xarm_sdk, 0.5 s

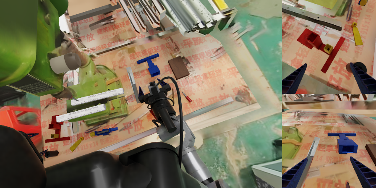R 355 -299 93, 94 8 -34, 9 -100 0, 103. L 252 342 80, 26 -61 -75, -93 -35 -4, 103. Camera 74 -247 843, 31 1 -95, -31 -94 -11
right.set_servo_cartesian([355.4, -298.7, 93.0, -179.6, -70.1, 4.5])
right.set_gripper_position(850)
left.set_servo_cartesian([251.7, 342.0, 79.6, -177.2, -41.6, -71.1])
left.set_gripper_position(850)

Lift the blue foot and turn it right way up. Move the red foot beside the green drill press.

right.set_servo_cartesian([365.5, -329.2, 91.8, -179.8, -69.6, 3.0])
right.set_gripper_position(690)
left.set_servo_cartesian([262.7, 353.9, 67.6, -178.6, -37.2, -87.2])
